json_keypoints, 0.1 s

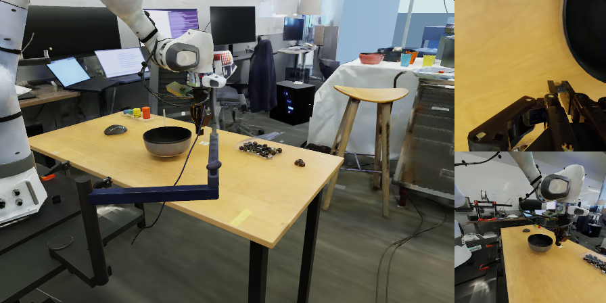R 545 -204 105, -1 4 -100, 38 92 3, 9. Camera -316 -940 501, 75 53 -39, 58 -81 0
{"arm": {"points": [546.7, -208.8, 224.8, 539.5, -217.7, 104.4, 550.8, -190.5, 105.3]}}

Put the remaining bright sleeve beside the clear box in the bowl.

{"arm": {"points": [521.1, -166.0, 242.1, 517.0, -174.5, 122.0, 524.6, -156.0, 122.1]}}
